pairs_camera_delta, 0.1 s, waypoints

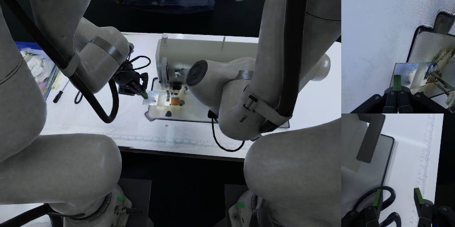R 271 49 756, 62 41 66, 16 76 -63, 57. L -97 -70 867, 47 47 74, 87 -39 -31, 0. Camera 723, -3 -51 -86

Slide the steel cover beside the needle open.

R: position x=-2 y=+3 z=+1 rotation rx=+0.0 ry=-0.8 rz=+0.1 grip=-1 | L: position x=-14 y=+7 z=-1 rotation rx=-1.3 ry=+0.4 rz=+0.5
